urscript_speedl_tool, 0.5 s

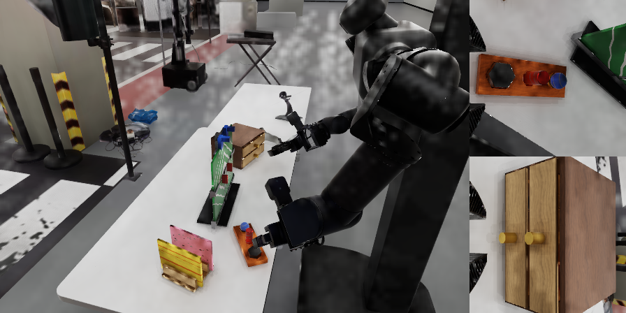R 176 712 1296, -68 57 45, 55 0 83, 33. L 92 658 665, -22 79 57, 93 0 36, 51. Camera 797, 0 50 87, 100 0 0

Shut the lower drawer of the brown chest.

halt
